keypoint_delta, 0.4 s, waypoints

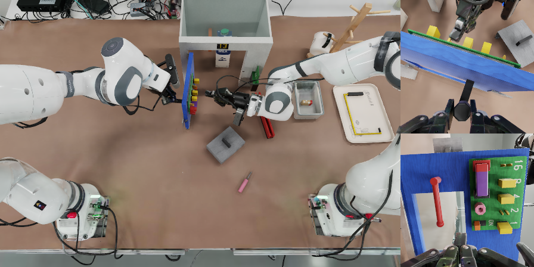R 28 896 525, -96 0 27, 0 -100 1, 0. L -116 832 470, 36 93 9, 24 0 -97, 23. Camera 1043, -1 94 35, 100 1 0

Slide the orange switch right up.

R458509509501504499500495498 L500500500495500522505500478
